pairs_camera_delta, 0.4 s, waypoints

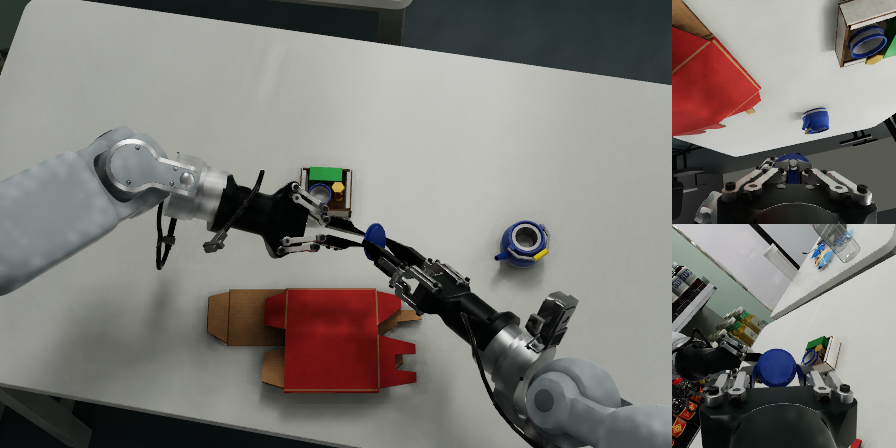R 53 26 1163, -69 -56 45, 57 -4 82, 45. L 34 20 1173, 93 24 29, 20 -97 16, 10. Camera 1204, 0 -38 -92

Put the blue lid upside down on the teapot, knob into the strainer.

R: position x=+0 y=+0 z=+0 grip=-6 | L: position x=-1 y=-2 z=+1 rotation rx=+0.1 ry=+0.3 rz=-0.3 grip=+15
